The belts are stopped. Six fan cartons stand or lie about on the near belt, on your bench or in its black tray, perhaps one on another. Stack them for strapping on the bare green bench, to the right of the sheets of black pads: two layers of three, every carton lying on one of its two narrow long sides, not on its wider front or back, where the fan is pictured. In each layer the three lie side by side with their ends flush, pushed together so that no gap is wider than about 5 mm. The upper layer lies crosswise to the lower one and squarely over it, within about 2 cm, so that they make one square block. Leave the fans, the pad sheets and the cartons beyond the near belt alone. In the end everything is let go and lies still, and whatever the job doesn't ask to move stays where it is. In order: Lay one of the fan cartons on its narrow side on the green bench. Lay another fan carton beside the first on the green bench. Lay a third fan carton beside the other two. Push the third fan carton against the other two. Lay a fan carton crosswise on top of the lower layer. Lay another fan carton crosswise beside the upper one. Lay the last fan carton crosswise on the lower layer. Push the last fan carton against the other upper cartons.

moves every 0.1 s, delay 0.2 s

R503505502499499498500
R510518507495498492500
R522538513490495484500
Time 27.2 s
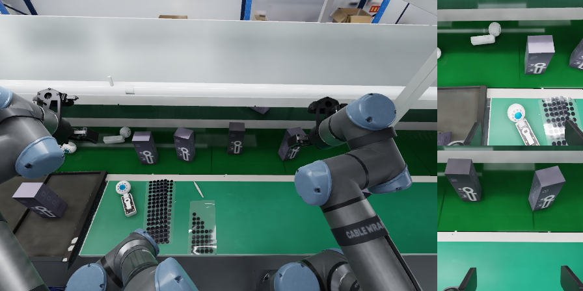C548 R574632367499588548600500503088 L390629366496587548600502504087

R536562518483491474500
R552583520475486464500
R567600518466481456500
R579609512458475451500
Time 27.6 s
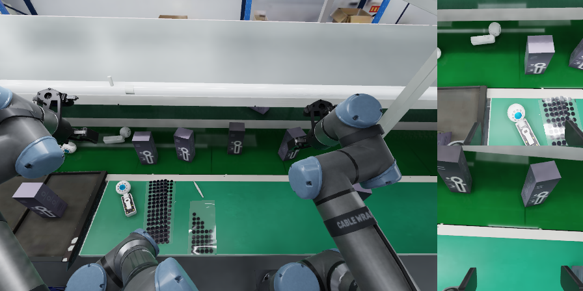C548 R579639370508590542599488507088 L390629366496587548600502504087

R564586506465480461500
R570585499459476460500
R574583492453472460500
R581584487444468458500
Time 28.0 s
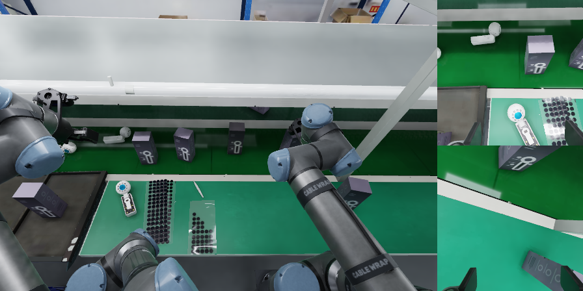C548 R595663374537591520586459530088 L390629366496587548600502504087

R584581482437464458500
R581574479434464462500
R573563479435466467500
R562551481440470472500
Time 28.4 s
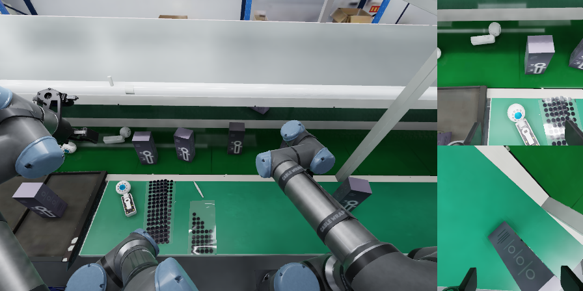C548 R614683372565576497557454568088 L390629366496587548600502504087

R549540484449475478500
R535528488461482485500
R522518492474488490500
R512510495485493495500
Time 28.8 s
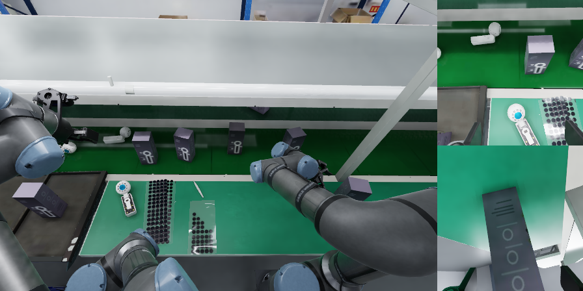C548 R630696367584551484527484595088 L390629366496587548600502504087

R506506498492496497500
R503503499496498499500
R502502499
hold
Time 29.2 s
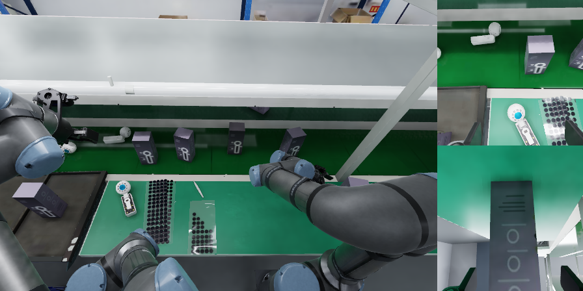C548 R633700366589543483519499598088 L390629366496587548600502504087

hold
hold
hold
R505503498
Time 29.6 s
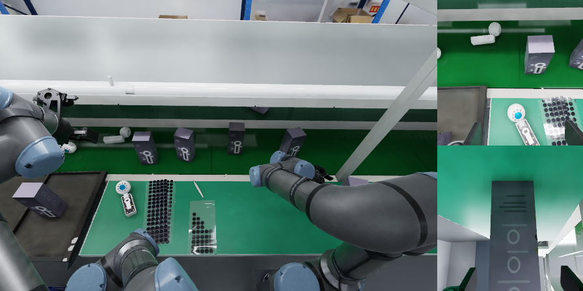C548 R634700366589542483519500598088 L390629366496587548600502504087

R510505497500501500500
R514507495
R517508494
R519509494
R520510494
R520510495
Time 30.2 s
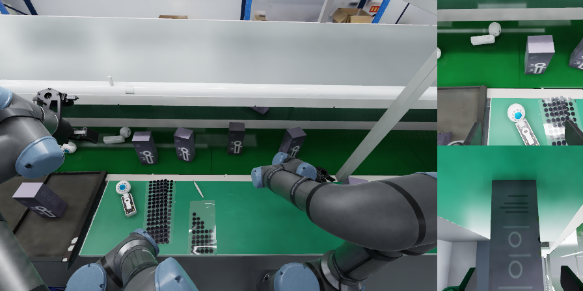C548 R637701365589543483519500598088 L390629366496587548600502504087

R520510495
R521510495
R521510495
R519509496
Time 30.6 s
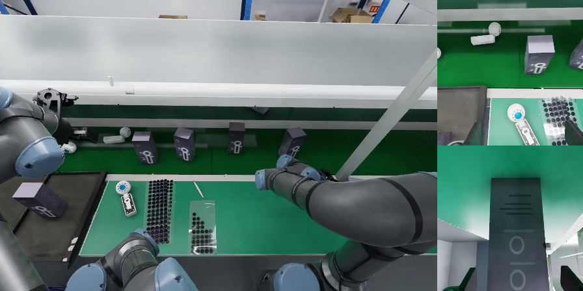C548 R642704364589543482519500598088 L390629366496587548600502504087

R516508496
R512506497500501500460
R509504498500501500460
R506502499500501500460
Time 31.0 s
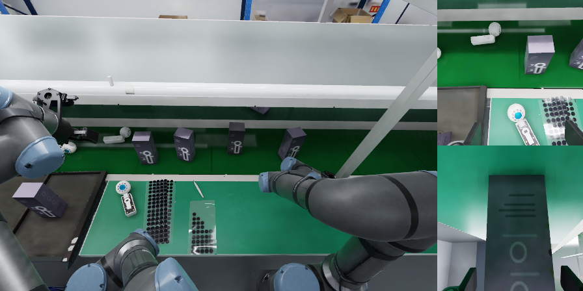C548 R646706363589543482519500598088 L390629366496587548600502504087

R503501500
R502501500500500500460
R500500500500500500460
R500500500500500500460
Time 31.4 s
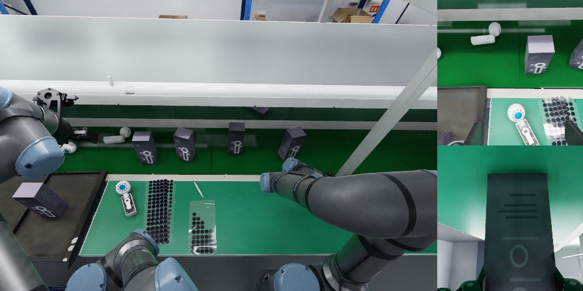C548 R648707362589542482520500598064 L390629366496587548600502504087

R500500500500500500460
R500495500
R500490500
R500478500
R499467501
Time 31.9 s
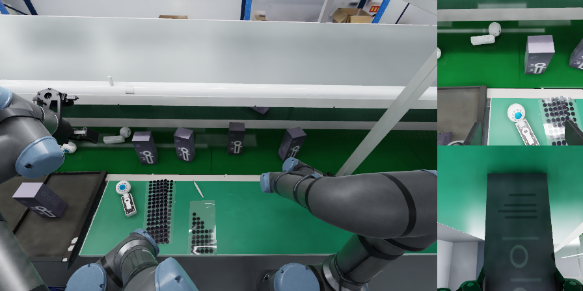C548 R648706362589542482520500598064 L390629366496587548600502504087

R499451501
R499437501
R499427501
R500421500
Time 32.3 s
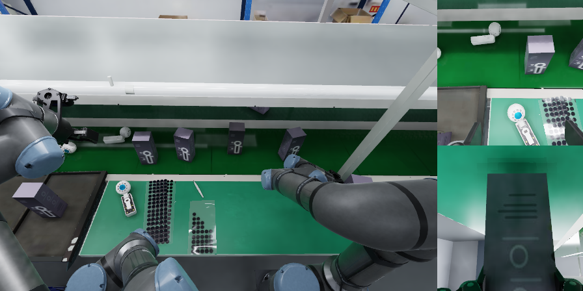C548 R648700362589542482520501598064 L390629366496587548600502504087

R500417500
R500416500
R500415500
R500415500
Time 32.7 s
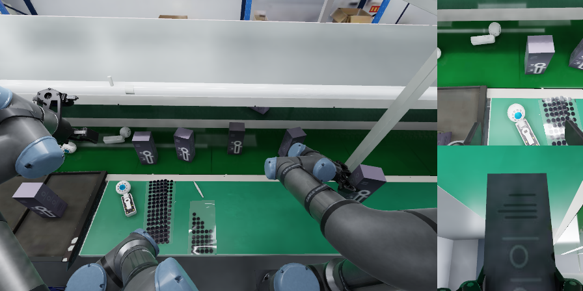C548 R648682362589542482520501598064 L390629366496587548600502504087

R500424499
R500434499
R499451499
R499465499
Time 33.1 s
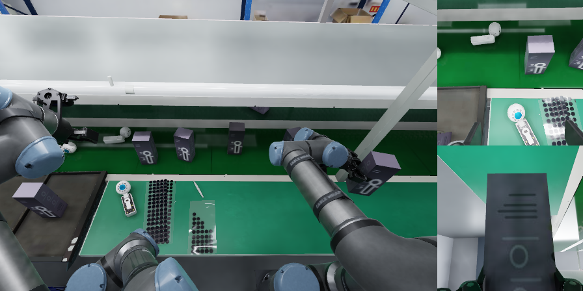C548 R648662362589542482520501598064 L390629366496587548600502504087

R499478500
R499487500
R499493500
R499496500
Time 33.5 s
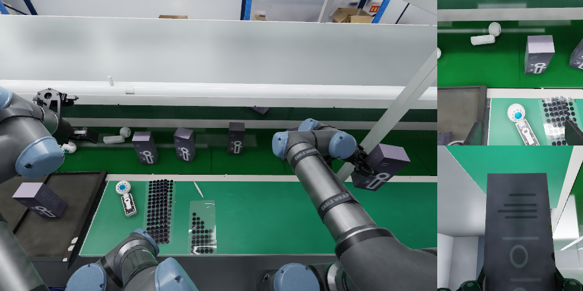C548 R648653362589542481520501598064 L390629366496587548600502504087

R500497501
R500498501
R500498501
R500498501
R499500498500501501490
R497507492500502504490
R494518482499504508490
R489532471497506514490
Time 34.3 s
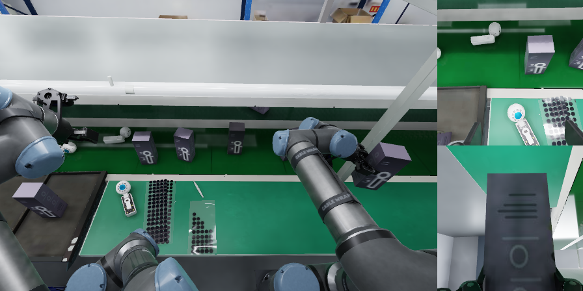C548 R648652362589542481520501598064 L390629366496587548600502504087

R483546460496508521490
R475558452495509527490
R466568447495510533490
R455575445496510539490
